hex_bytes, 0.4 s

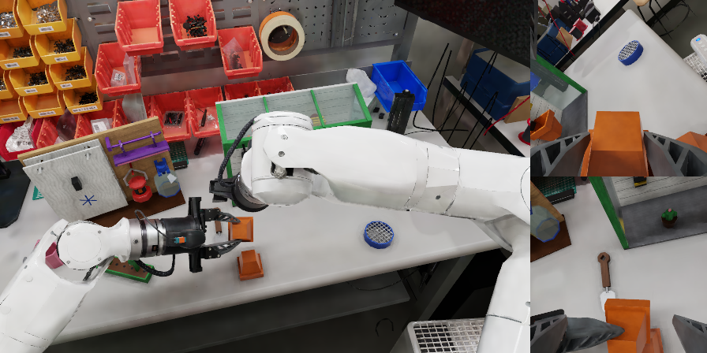R -61 557 459, -25 83 49, 97 24 8, 73. L -86 640 447, 85 41 34, -1 65 -76, 36. Camera 774, -3 73 69, 100 3 0

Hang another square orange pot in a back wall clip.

7B37B47A181373481D1E07FD7E67E88A47FD97BFFF
